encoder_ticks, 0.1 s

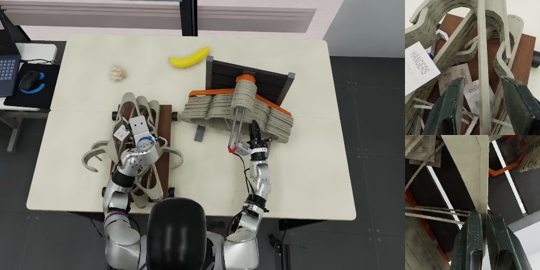R joints -27 -10 -30 24 -64 -31 1, 413 -215 171, 98 12 17, -10 -44 89, 5. L joints -48 26 -13 -2 -89 50 82, 386 158 156, 71 25 -65, 33 -94 0, 35. Camera -11 -45 1102, 38 0 -93, 1 -100 0
1744,1934,1710,2325,1325,1692,2058,5,1505,2346,1895,2029,1033,2622,2976,35

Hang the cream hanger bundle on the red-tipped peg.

1735,1930,1712,2337,1324,1697,2058,34,1513,2342,1886,2046,1053,2612,2949,0
